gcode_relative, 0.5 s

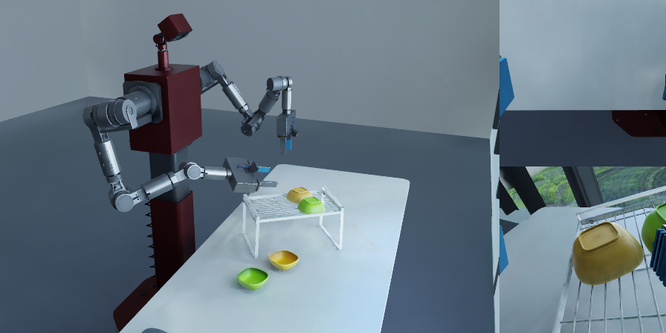R 425 -13 262, 71 68 -21, 59 -72 -36, 74. L 373 383 242, 1 -1 -100, -1 -100 1, 74. Camera 949 -1678 939, -32 88 -34, 94 34 0

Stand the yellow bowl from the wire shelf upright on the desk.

T1 G91 G1 X28.0 Y73.4 Z-14.2 A-14.0 B0.4 C11.5 S74.0
